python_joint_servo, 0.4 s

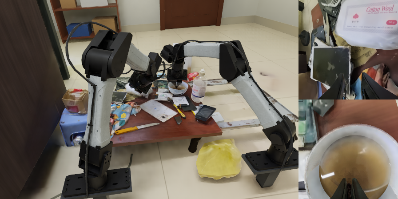R joints 30 143 131 -61 19 43, 504 -81 66, 40 -15 -90, -28 -96 3, 7. L joints -33 110 73 -20 -41 8, 439 156 103, 70 32 -64, -21 -76 -61, 21. Camera -381 203 548, 84 -12 -53, -15 -99 0
right.servo_j([0.524, 2.494, 2.287, -1.068, 0.336, 0.759])
right.gripper.move(0.007)
left.servo_j([-0.579, 1.923, 1.281, -0.358, -0.708, 0.132])
left.gripper.move(0.021)

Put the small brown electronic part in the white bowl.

right.servo_j([0.502, 2.518, 2.220, -0.959, 0.359, 0.783])
right.gripper.move(0.000)
left.servo_j([-0.577, 2.072, 1.196, -0.031, -0.908, 0.424])
left.gripper.move(0.018)
